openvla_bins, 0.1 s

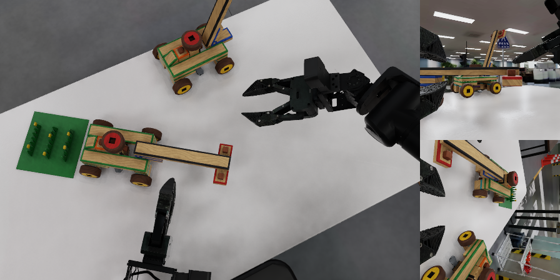R 82 -82 953, -88 8 47, 8 -95 31, 45. L -89 97 923, 18 -93 31, -1 31 95, 32. Camera 1004, 0 -31 -95

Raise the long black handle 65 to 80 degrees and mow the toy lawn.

128 128 128 128 128 128 122 128 119 130 129 129 126 86
